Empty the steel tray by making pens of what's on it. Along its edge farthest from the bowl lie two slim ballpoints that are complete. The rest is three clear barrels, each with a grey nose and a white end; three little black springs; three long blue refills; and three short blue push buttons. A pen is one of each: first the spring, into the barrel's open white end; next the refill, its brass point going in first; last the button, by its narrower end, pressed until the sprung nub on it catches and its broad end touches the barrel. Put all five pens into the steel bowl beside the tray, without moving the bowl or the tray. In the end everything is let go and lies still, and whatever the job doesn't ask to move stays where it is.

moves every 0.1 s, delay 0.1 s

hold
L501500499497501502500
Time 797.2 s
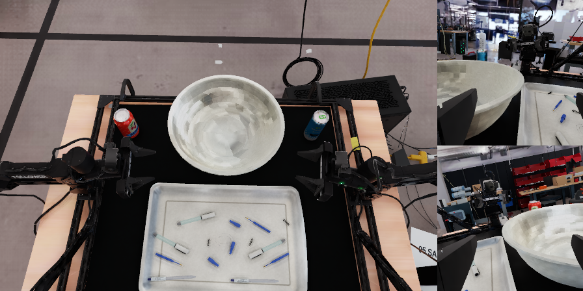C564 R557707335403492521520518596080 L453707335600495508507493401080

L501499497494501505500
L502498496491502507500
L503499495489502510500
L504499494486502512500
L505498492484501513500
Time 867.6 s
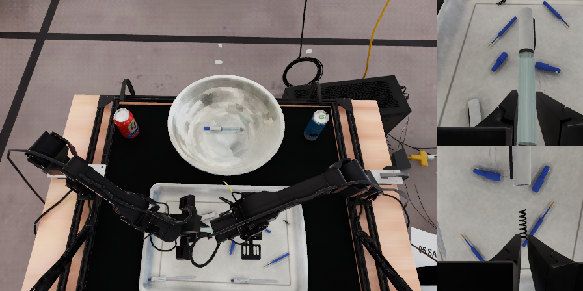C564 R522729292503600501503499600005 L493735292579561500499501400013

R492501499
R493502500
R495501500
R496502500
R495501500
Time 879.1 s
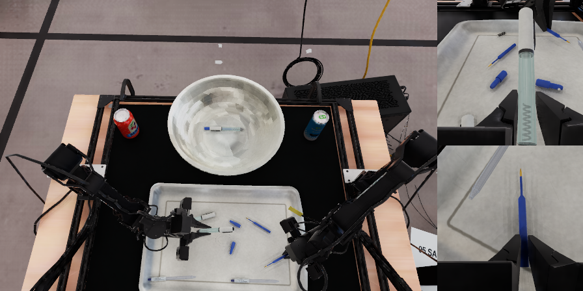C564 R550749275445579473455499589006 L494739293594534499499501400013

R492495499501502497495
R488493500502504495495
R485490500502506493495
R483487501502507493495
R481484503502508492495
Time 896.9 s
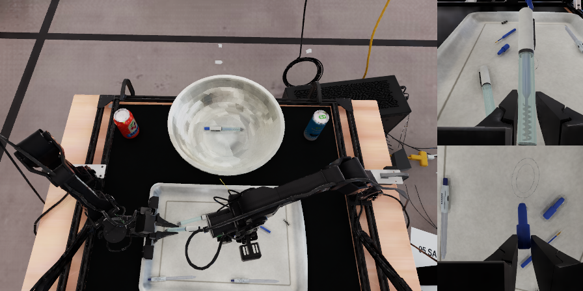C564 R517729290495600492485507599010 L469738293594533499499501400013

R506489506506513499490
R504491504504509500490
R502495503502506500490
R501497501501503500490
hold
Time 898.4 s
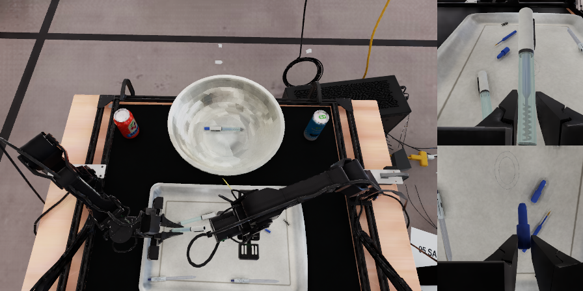C564 R519724292496600501502499600010 L476738292594533500499501400013

L556500502
L539501503
L517500502
L503500500
hold
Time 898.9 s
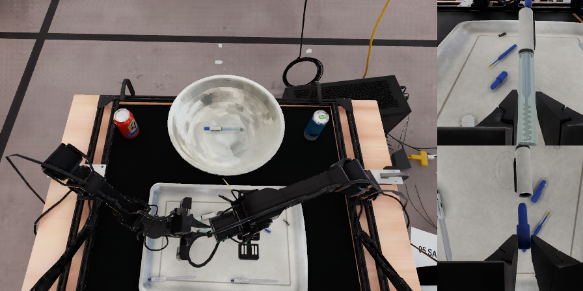C564 R519724292496600501502499600010 L494738293594534499499501400013

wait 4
R498501501500500501490
R497501502500500502490
R495504502
R493504501
R494503500
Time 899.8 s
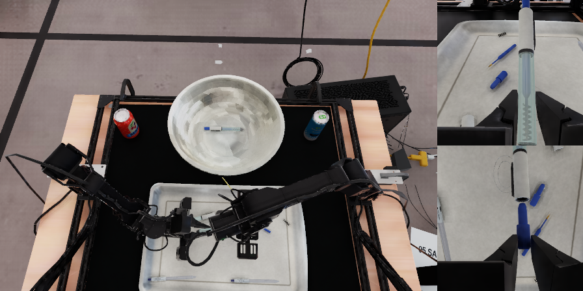C564 R518725292495600501503499600010 L494738293594534499499501400013

R495503500
R494503500
R494504500
R495503500
R495503500
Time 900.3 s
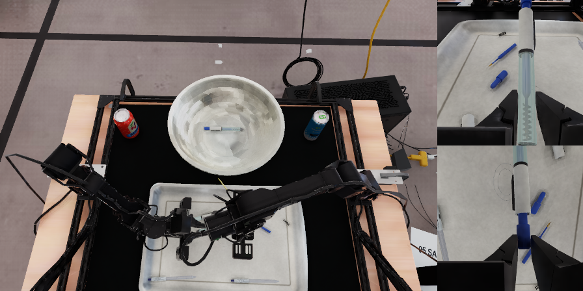C564 R515726293495600501503499600010 L494739293594534499499501400013

R495504500
R496503500
R496503500
R496503500
R496503500
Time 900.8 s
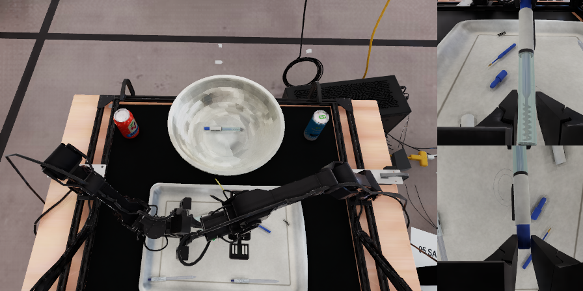C564 R513727292495600501503499600010 L494739293594534499499501400013

R495503500
R496503500
R497501501
R498501501
R498501500
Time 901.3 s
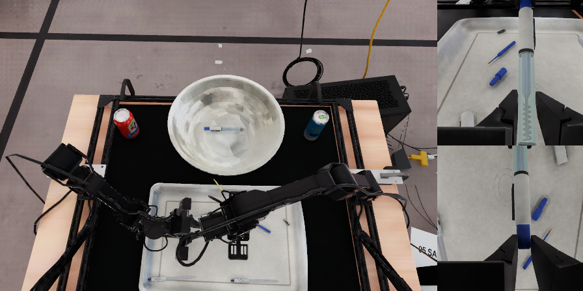C564 R513728292496600501502499600010 L494739292594535499498501400013

R498501501
R500500501 L501498500
R501499501 L501498500
R502499501 L501498500
R503499500
hold
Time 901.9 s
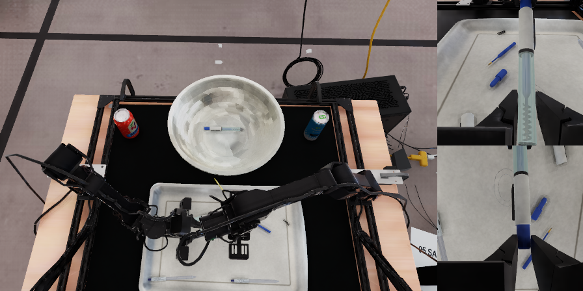C564 R513728292495600501502499600010 L494739293594534499499501400013

hold
hold
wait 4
R500501500500500500514
R500500500500500500513
R500500500500500500511
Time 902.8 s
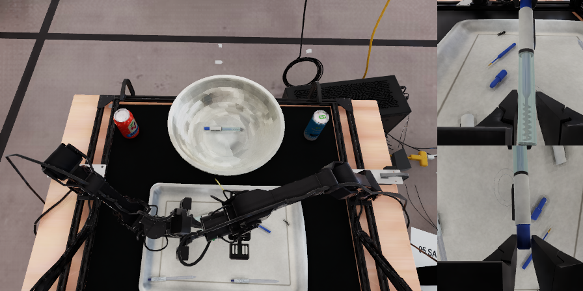C564 R513728292495600501502499600016 L494739293594534499499501400013

hold
hold
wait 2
R504496500
R508492500
R508492500
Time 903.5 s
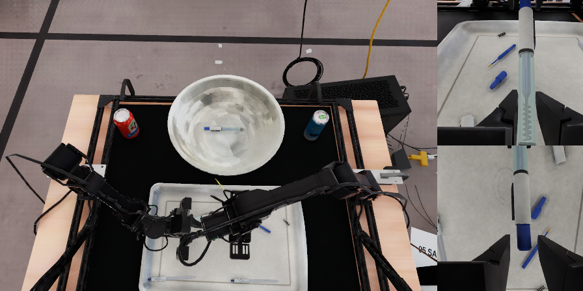C564 R514727293495600501502499600022 L494738293594534499499501400013

R509491501
R510490501
R509492500
R504496500
hold
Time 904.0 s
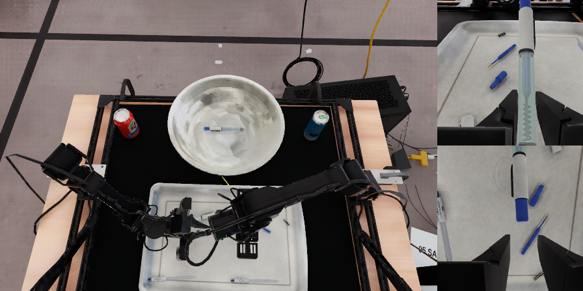C564 R518723292495600501502499600022 L494738293594534499499501400013

hold
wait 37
R501501500500501500500
R504503498500504500500
R509505497501508500500
R513509497501511500500
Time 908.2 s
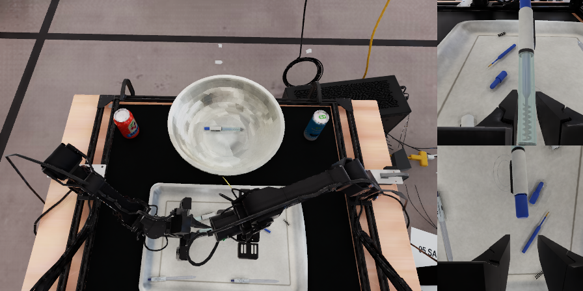C564 R519723292495600502506499600022 L494738293594534499499501400013

R518512496502514500500
R522515496502517501500
R526517497502519501500
R530520499502521501500
R532521501502521502500
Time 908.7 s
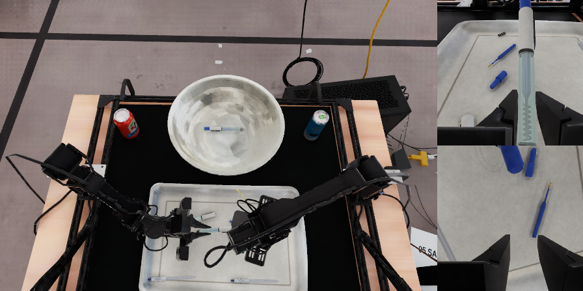C564 R530730290495600508532495594022 L494738293594534499499501400013

R533522503502522503500
R534522505502522504500
R535523507502521504500
R533522508501519504500
R530520509501518504500
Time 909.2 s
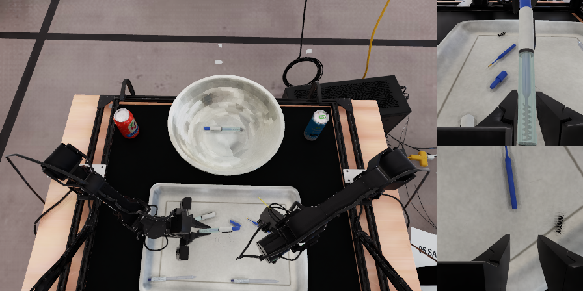C564 R547740292493599515565493576022 L494738293594534499499501400013

R527518510501516503500
R522515509501513503500
R517511507501509503500
R510506504500505502500
R504503502
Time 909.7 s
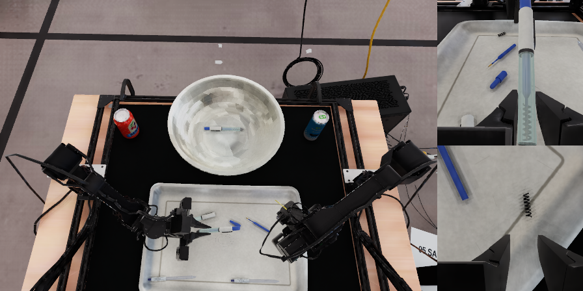C564 R559747296491598519580496560022 L494738293594534499499501400013

hold
hold
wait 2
L503498502
L511491507
L521480515
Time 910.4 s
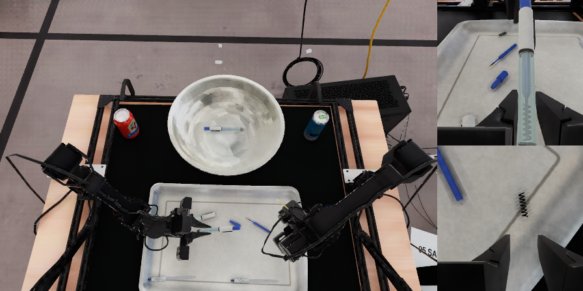C564 R559747297490598519581497559022 L495738293594534500499501400013

L529468524500500501490
L532460534
L531450542
L525444550
L517440553
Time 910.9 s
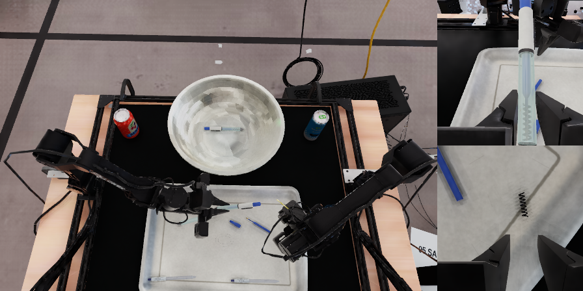C564 R559747297490598519581497559022 L509721309593536500500501400013

L508439553
L499443550
L493450542500501498490
L491461531
L493476518
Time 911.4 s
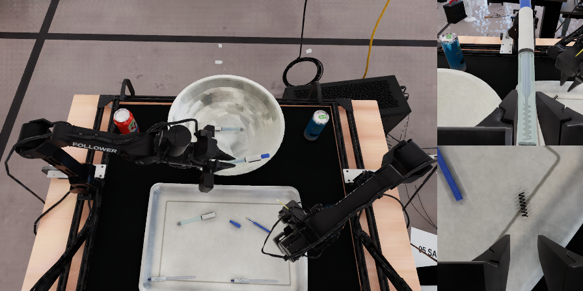C564 R559748297490598519581497559022 L511694333594535499499500400013

L497489506
L499497501
L500498500
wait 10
L502508506501499502490
L508531525503499509490
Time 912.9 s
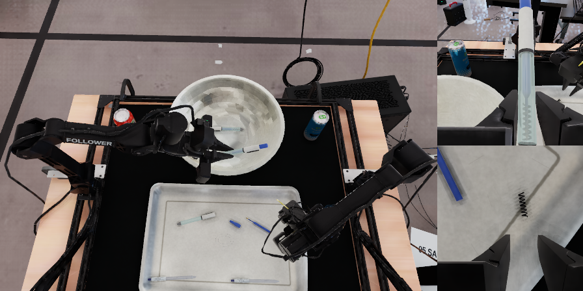C564 R559748297490598519581497559022 L510690337594535499499500400013

L513560549505498517490
L509584568505498523490
L498598578503499525490
L486600578499500524490
L476591569496501521490
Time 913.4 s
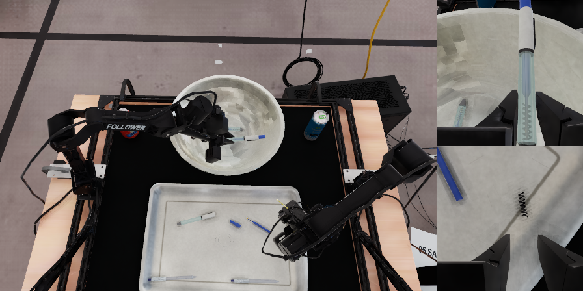C564 R559748297490598519581497559022 L512725365578563504500505400013

L474573552495501516490
L480546531496501509490
L492519512498500503490
L499504502
hold
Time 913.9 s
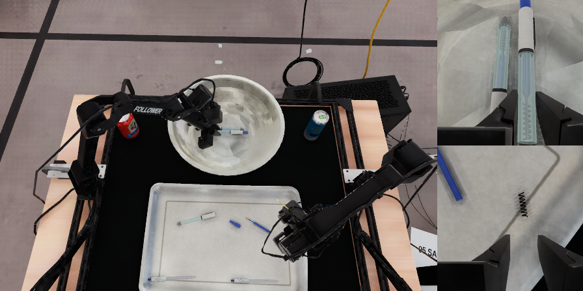C564 R559748297490598519581497559022 L503751383565576499499499400013

hold
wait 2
L500507499
L500512500
L500511499
L500504499
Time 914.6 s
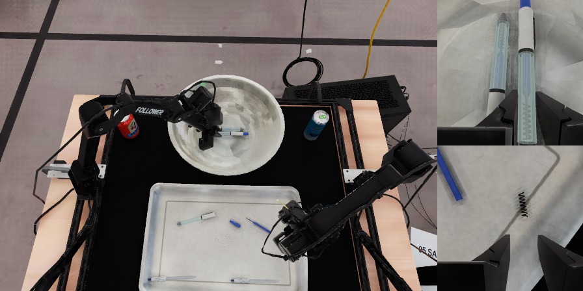C564 R559748297490598519581497559022 L503753383565576499499499400013

hold
L500501500500500500514
L500501500500500500508
L500500500500500500506
hold
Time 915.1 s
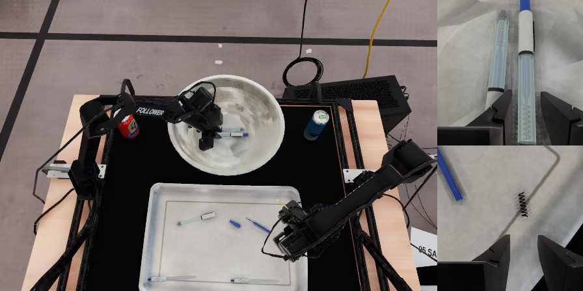C564 R559748297490598519581497559022 L503754383565576499499499400021

hold
hold
L500490500
L500480500
L500484500
L500494500
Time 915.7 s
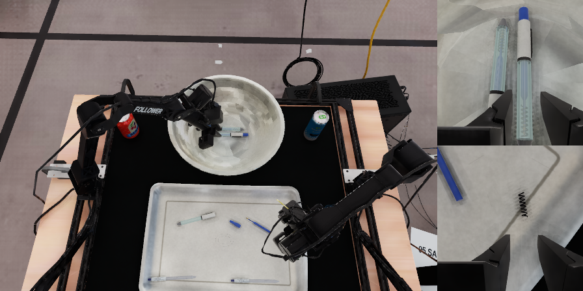C564 R559748297490598519581497559022 L503750383565576498499499400021

hold
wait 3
L502493494
L507475476500498502500
L510451452500496503500
L506432433500495502500
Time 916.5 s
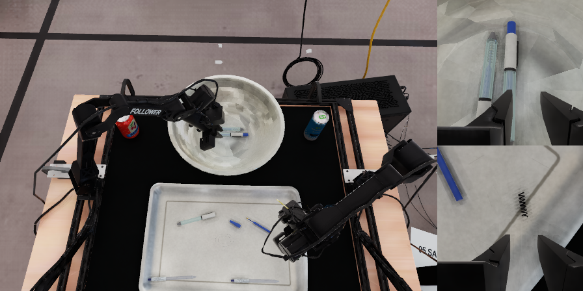C564 R559748297490598519581497559022 L505743377563577499501499400021

L495422423500494501500
L481421422501493500500
L471428431501494498500
L468444449500495497500
L476466470499496498500
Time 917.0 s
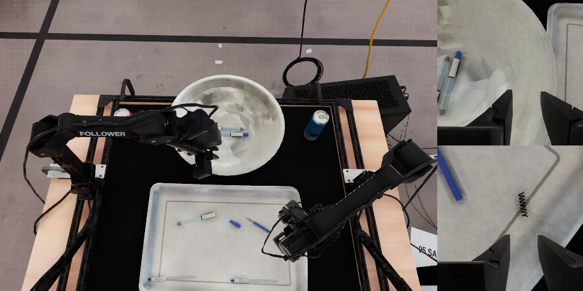C564 R559748297490598519581497559022 L499706342563577507510501401021

L489487489
L498497498
hold
hold
hold
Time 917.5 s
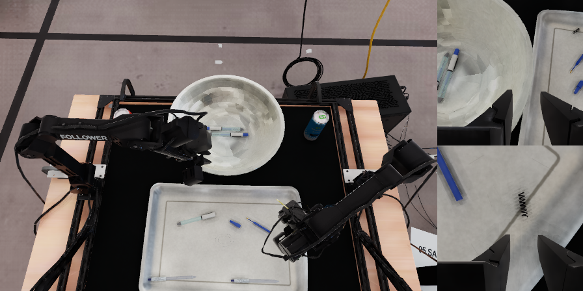C564 R559748297490598519581497559022 L495700337564577509514500401021

hold
L501506495
L502524482500499502500
L501545465499497503500
L496562451499494503500
L487572445500493502500
L475573445500494501500
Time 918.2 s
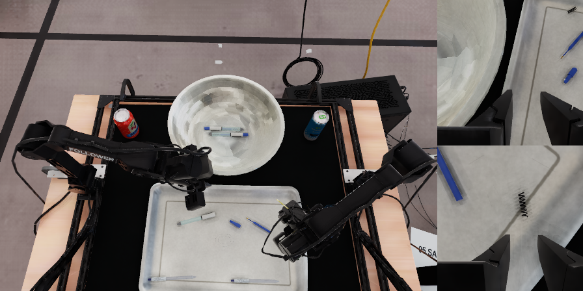C564 R559748297490598519581497559022 L493719322561579511518501402021

L466568451501494499500
L463557462501495498500
L467543474501496497500
L478525487501498497500
L490509496
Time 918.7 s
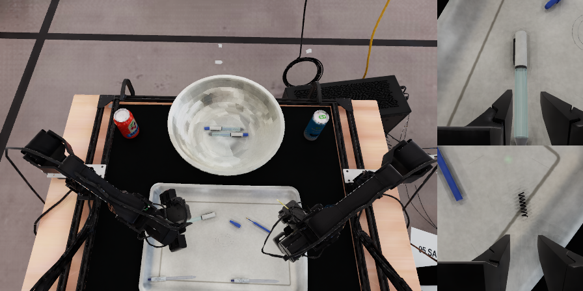C564 R559748297490598519581497559022 L478747302562577518526502403021

L498501500
hold
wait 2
R498503504500496500500
R497506507501491500500
R496507508500490500495 L504504501
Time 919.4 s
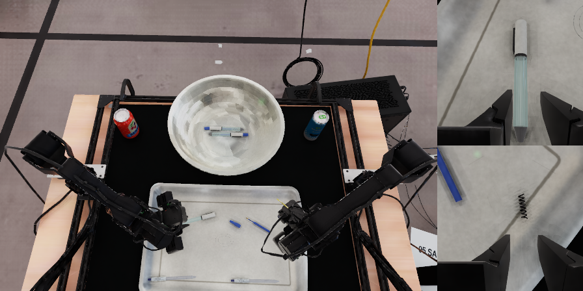C564 R559748297490598519579496561022 L476748302562576519526502404021

R497506506500492500495 L507508503
R497505506500494500500 L507509505
R498503503500495500500 L505507504
R499505502 L502508502
R500507500 L500508500
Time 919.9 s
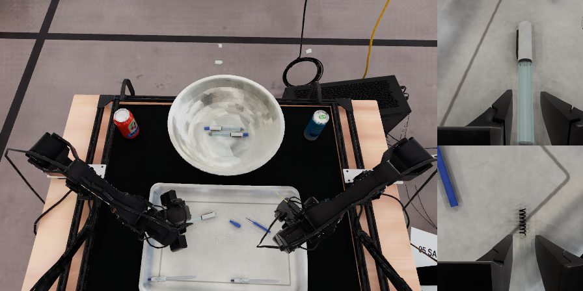C564 R558751300488598517571496571018 L479751304563576519526502404021

R500506500 L500507500
R500506500 L500506500
R500506500 L500507500
R500507500 L500507499
R499504500 L500504500
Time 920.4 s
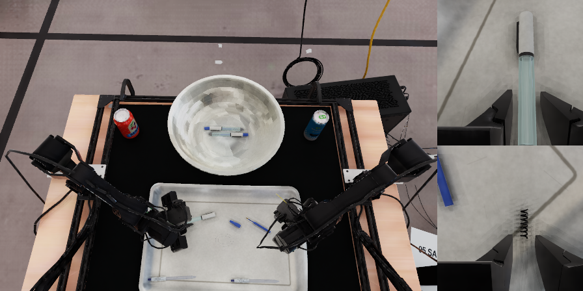C564 R558754300488598517570497571018 L479754304563576519526502404021

hold
R500500500500500500482 L499501500500500500478
R500500500500500500482 L499501500500500500478
R501501500500500500493 L499502501500500501487
R500500500 L499501500500500501487
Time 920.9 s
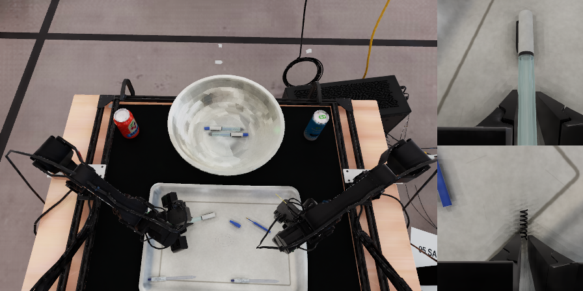C564 R558755300488598517570497571005 L479754303563575519526502404013

L500500500500500500487
hold
R500494500 L500495500
R500489500 L500489500
R499485499 L501485500
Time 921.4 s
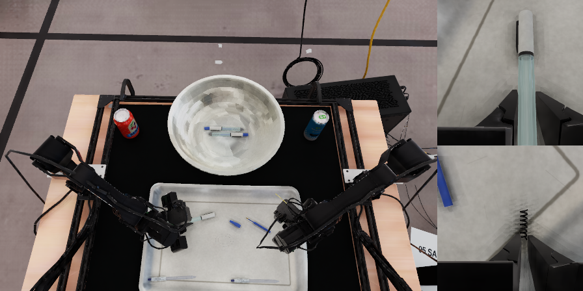C564 R558754300488598517570497571005 L478754304562576519526503403013

R499485500 L502483499
R499491499 L501490499
R500497499 L501495499
L501497499
L501498500
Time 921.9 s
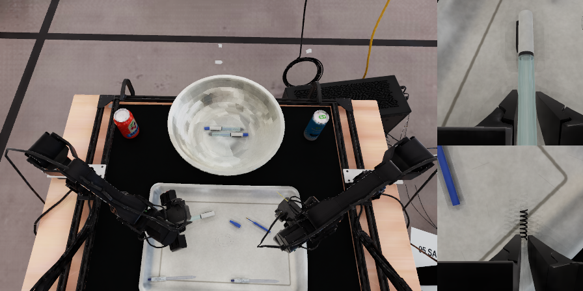C564 R558750300488598517570496571005 L478750304562576519526503403013

L502498500
L502498499
L501498500
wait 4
L505496496500502499490
L516487488500508495490
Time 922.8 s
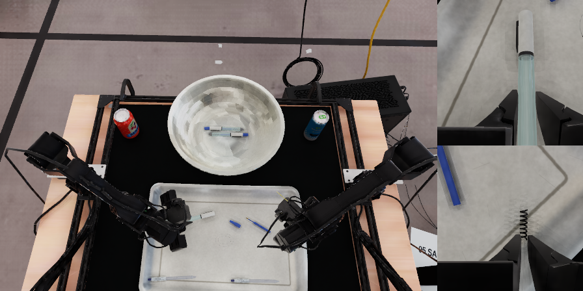C564 R558749300488598517570497571005 L479749303563576518526502403013

L529475478500515490490
L535467475501519486490
L533465477502518486490
L522475485502512490490
L509488493501505495490
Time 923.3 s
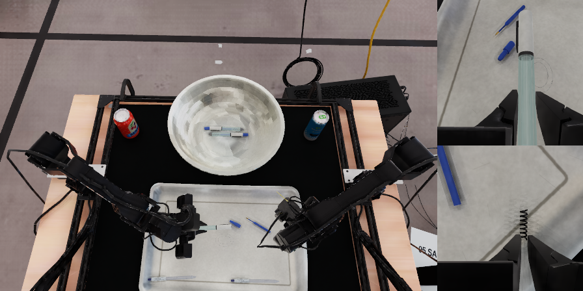C564 R558749300488598517570497571005 L492737294578563502501501400013

L502498498
hold
hold
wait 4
R498499500
R494496497500497499496
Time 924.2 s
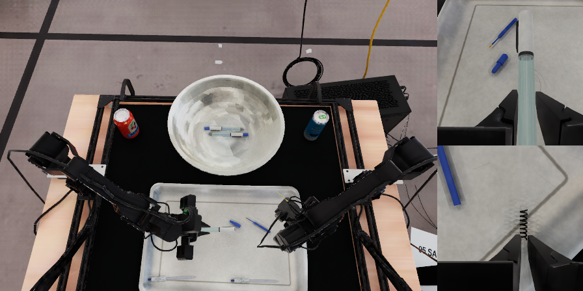C564 R558749300488598517570497571005 L494735293579561500499502400013

R488492494500494497496
R482488491500491496496
R477485491500489496496
R474483490499486495496
R472483490499484494496
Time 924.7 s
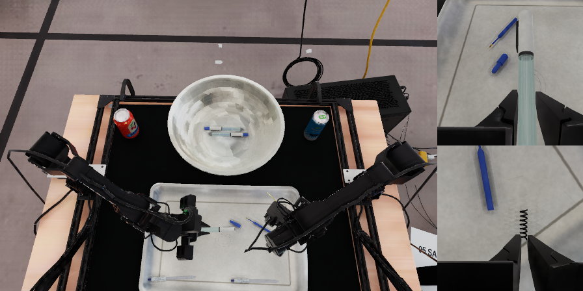C564 R549744297491598515560494580005 L494735293579561500499502400013

R470482490498483494496
R469482491498483494496
R469482493498482495496
R471483494497482495496
R473485496497483495496
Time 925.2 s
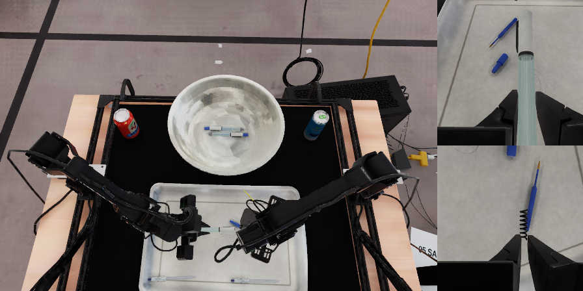C564 R534736293497600509534493594005 L494735293579561500499502400013

R475486499497484496496
R478489500497485497496
R482490500497487498496
R486493500498489498496
R490495500498491499496
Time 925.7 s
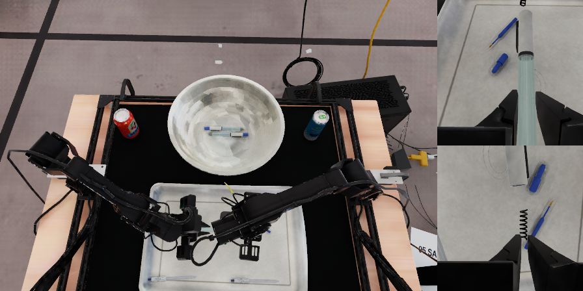C564 R522730292502600503509497600005 L493735293579561500499502400013

R494498501499495499496
hold
hold
hold
hold
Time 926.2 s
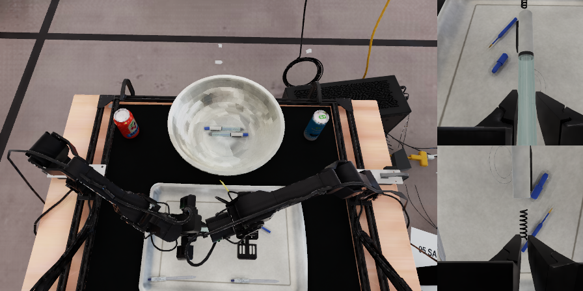C564 R520729293503600501503499600005 L493735293579561500499502400013

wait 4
R499500499500499501496
R497500499
R496501500
R494501500
R495501500
R496501499
R496501499
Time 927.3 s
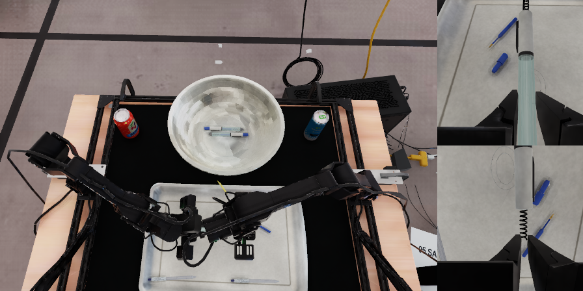C564 R518730292503600501502499600005 L493735293579561500499502400013

R495501500
R495501500
R495501500
R497501500
R497500500
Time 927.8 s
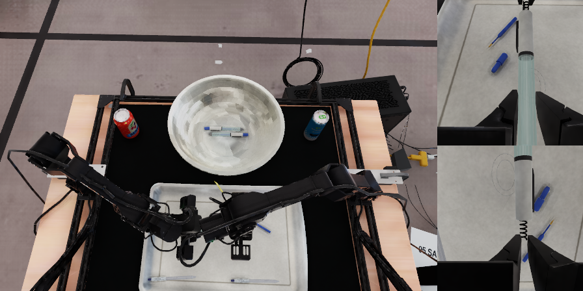C564 R516730292503600501502499600005 L493736292579561500499502400013

R496501499
R495501500
R496501500
R498501500
hold
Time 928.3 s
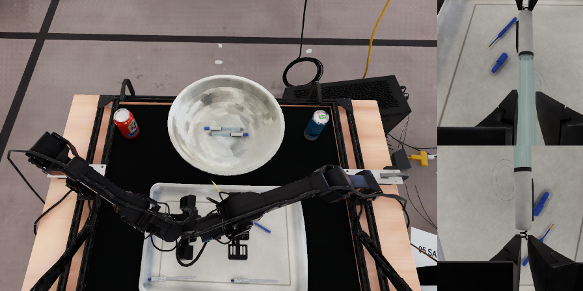C564 R514731292503600501502499600005 L493736293579561500499502400013

hold
hold
R499500499500499500514
R500500500500499500513
R500500500499499500510
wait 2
